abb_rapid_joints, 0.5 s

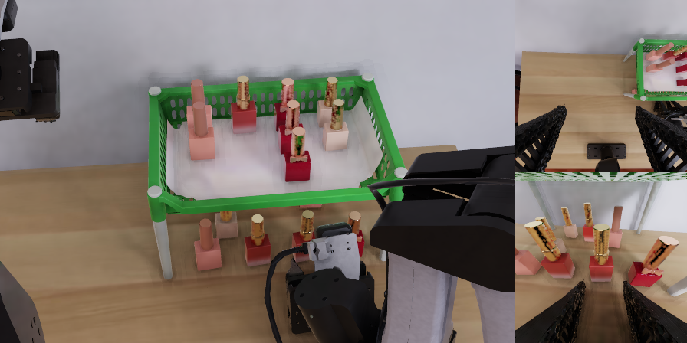R joints 54 108 12 68 44 21, 277 -53 23, 94 10 -33, 11 -99 1, 52. L joints 12 78 99 -83 7 9, 283 273 300, 47 -1 -88, 1 -100 2, 94. Camera -250 64 742, 70 -6 -71, -8 -100 0
T_ROB_R: MoveAbsJ [54.3,108.3,11.9,68.4,44.0,20.7], vmax, fine, tool0;
T_ROB_R: g_MoveTo 51.9;
T_ROB_L: MoveAbsJ [12.1,77.8,98.9,-83.0,6.9,9.4], vmax, fine, tool0;
T_ROB_L: g_MoveTo 94.0;

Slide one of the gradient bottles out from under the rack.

T_ROB_R: MoveAbsJ [49.7,111.9,14.3,73.1,37.1,16.7], vmax, fine, tool0;
T_ROB_R: g_MoveTo 51.7;
